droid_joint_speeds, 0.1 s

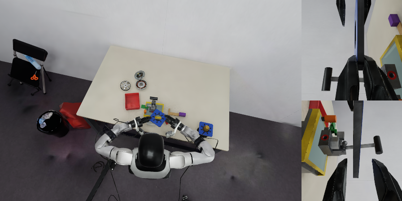R joints -27 -78 46 -13 -25 -26 -24, 287 -80 181, 53 85 2, -1 -1 100, 35. L joints -27 61 -38 -13 32 -29 8, 274 20 176, 40 -92 -1, 0 1 -100, 7. Camera -149 8 1193, 48 1 -88, 6 -100 2

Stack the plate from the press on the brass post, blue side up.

[-0.01, 0.03, 0.00, 0.04, -0.05, -0.03, -0.05, 1.00, 0.00, 0.00, 0.00, 0.00, 0.00, 0.00, 0.00, 1.00]
